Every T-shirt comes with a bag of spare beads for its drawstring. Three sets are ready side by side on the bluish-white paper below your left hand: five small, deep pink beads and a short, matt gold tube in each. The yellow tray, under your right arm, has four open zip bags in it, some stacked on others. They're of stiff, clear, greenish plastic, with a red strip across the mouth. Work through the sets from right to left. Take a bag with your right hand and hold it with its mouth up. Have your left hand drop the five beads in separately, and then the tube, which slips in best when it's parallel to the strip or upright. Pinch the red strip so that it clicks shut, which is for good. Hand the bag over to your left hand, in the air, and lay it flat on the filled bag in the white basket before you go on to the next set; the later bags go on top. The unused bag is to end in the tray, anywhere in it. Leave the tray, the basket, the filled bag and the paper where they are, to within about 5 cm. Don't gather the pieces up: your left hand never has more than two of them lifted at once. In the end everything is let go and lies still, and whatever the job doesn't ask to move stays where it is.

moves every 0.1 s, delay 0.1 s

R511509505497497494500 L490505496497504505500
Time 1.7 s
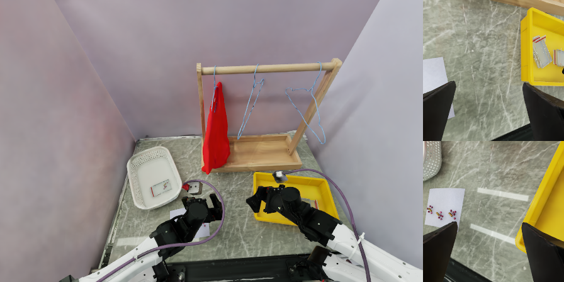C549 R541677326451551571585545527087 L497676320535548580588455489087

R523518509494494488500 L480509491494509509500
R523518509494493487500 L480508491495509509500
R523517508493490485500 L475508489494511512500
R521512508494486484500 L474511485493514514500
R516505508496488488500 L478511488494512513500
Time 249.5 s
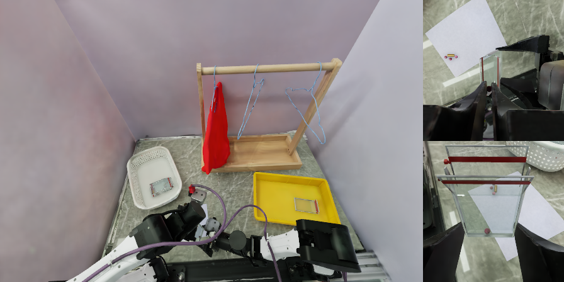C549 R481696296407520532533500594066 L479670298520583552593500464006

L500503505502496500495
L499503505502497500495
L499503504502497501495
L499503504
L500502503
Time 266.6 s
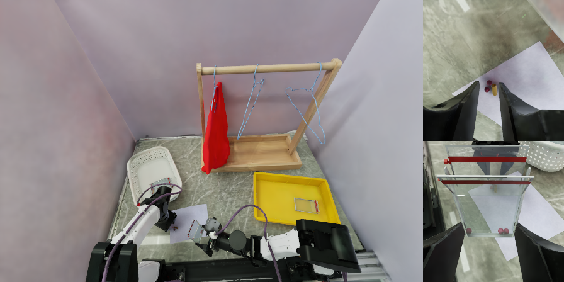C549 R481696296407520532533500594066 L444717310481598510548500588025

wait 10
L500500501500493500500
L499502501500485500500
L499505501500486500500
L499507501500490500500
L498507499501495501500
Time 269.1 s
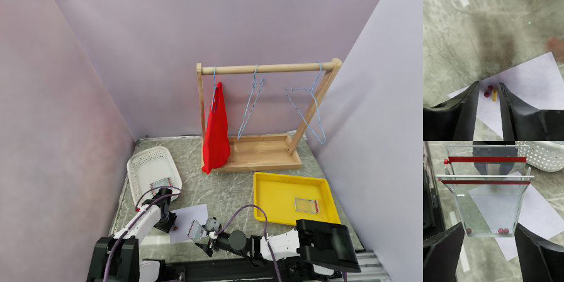C549 R481696296407520532533500594066 L444720309480598506537502593025

hold
hold
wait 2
L500499500500500500475
L500500500500500500475
L500500500500500500485
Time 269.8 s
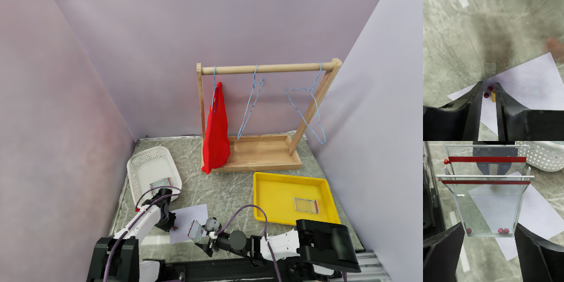C549 R481696296407520532533500594066 L444720309480598507537501593010

L500500500500500500495
L500500500500500500495
L500500500500500500495
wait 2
L501479500501508501495
L502459499502515503495
L504446500503522505495
L506443499503527506495
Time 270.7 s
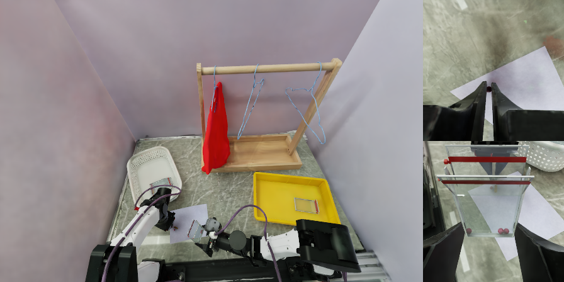C549 R481696296407520532533500594066 L444714310479597512541498591006

L507450492500530507495
L505456487498530508495
L505455488498530508495
L505454491500530508495
L506453492501530507495
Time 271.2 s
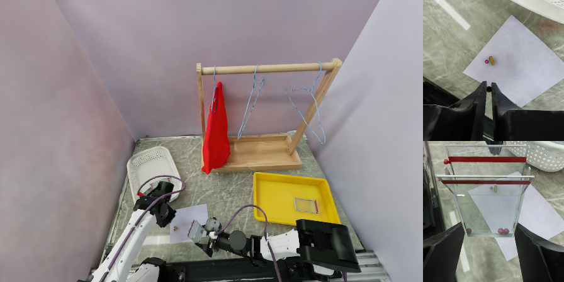C549 R481696296407520532533500594066 L447695310479595525569496573006

L507455492502530507495
L509456491502531507495
L510458491503531506495
L513462491504530506495
L515465491504530505495
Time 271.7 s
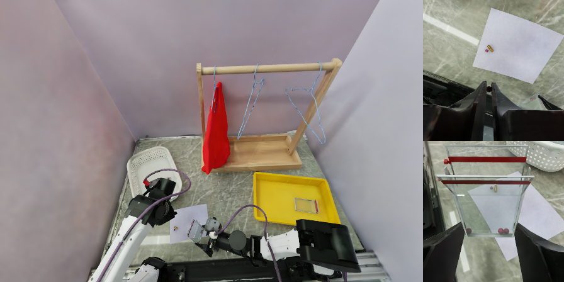C549 R481696296407520532533500594066 L451679309484591537589498545006

L520471490505530504495
L524474490505530504495
L530482488506529503495
L535487488507529502495
L536492488507526501495
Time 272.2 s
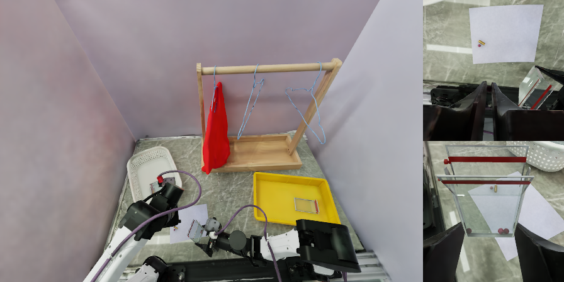C549 R481696296407520532533500594066 L460670305496588547600500509006

L534495490507522500495
L530497494506518499495
L526500498506514498495
L523502500505511498495
L521502501505510498495
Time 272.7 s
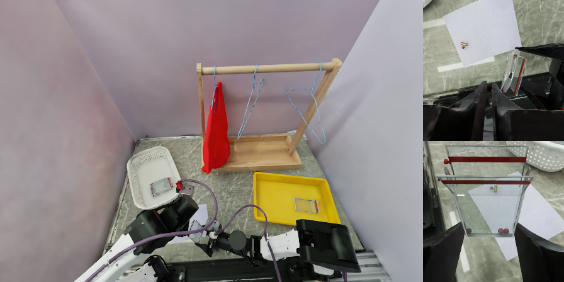C549 R481696296407520532533500594066 L471669299509585551598501482006

L519501501504509498495
L517501502504508498495
L516501502504508498495
L516501501504508498495
L517501501504508498495
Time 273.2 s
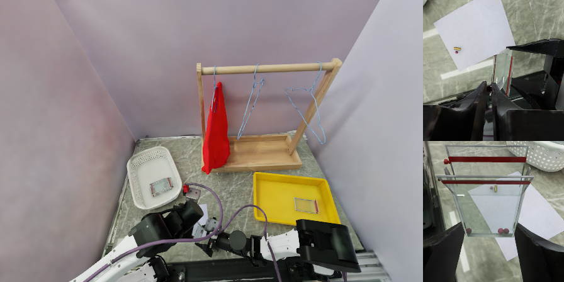C549 R481696296407520532533500594066 L475671298513584552596501474006

L515500501503507498495
L512499503503505498495
L510498503503503498495
L509498503502502498495
L508498503502502498495
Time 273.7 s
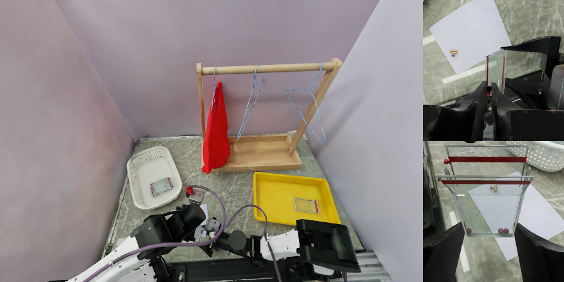C549 R481696296407520532533500594066 L477672298516583553595501469006

L508498503502502498495
L507498503501502498495
L505499502
L503500501
L502501500
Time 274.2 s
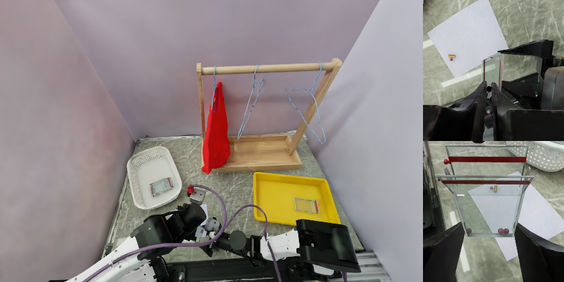C549 R481696296407520532533500594066 L479671299518582554595500468006

hold
hold
L500501498
hold
hold
hold
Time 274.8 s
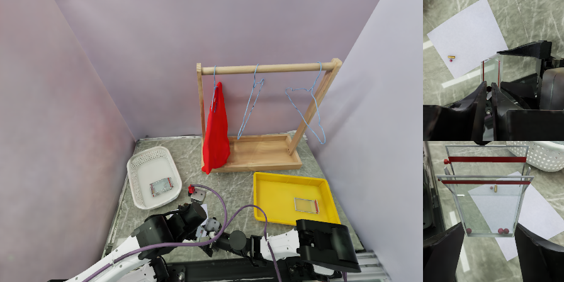C549 R481696296407520532533500594066 L479671299519582554594500467006

hold
hold
hold
L499495500500500500514
L499489500500500501514
L485490505498500501512
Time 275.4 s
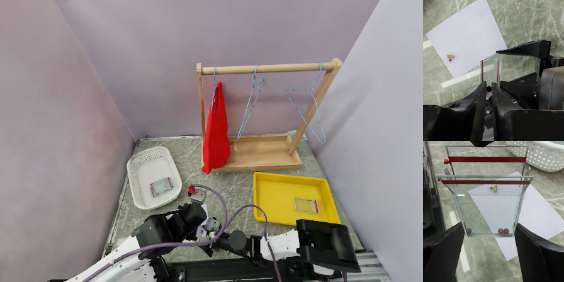C549 R481696296407520532533500594066 L479671299519582554594500467012

L472491511496501502500
L461494514494502502500
L459501512493505503500
L463509509492509503500
L467514507491511503500
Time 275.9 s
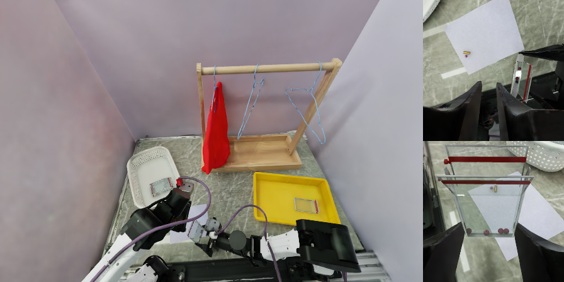C549 R481696296407520532533500594066 L467671304514586549596500473019

L473526504490512504500
L480534503490512504500
L485538503491512503500
L490539506493509502500
L493540508495508501500
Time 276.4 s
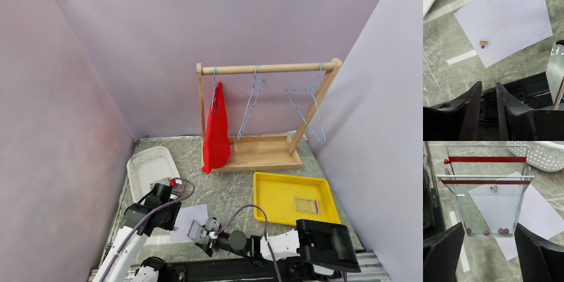C549 R481696296407520532533500594066 L455683305511593535594501467019

L497539509496507500500
L497540509497505500500
L497540511498504500500
L497539510498503501500
L499526510
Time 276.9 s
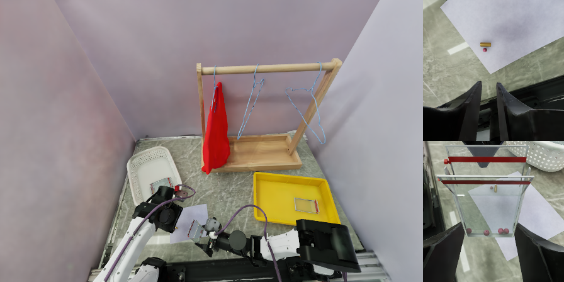C549 R481696296407520532533500594066 L453700305510597524592500461019

L500521511501502500500
L499518511502502499500
L498520508500501500500
L497519506
L498515506500501500500
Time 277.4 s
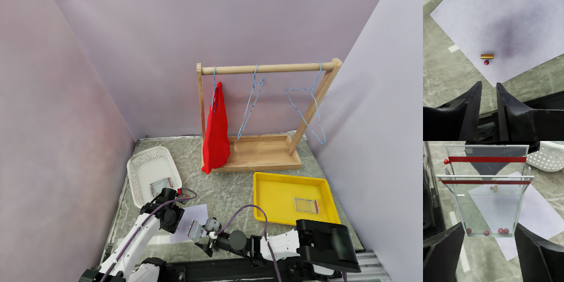C549 R481696296407520532533500594066 L452710306509597520591500459019

L499509506
L499508504
L498507503500500500500
L497509502
L497510502498500500500
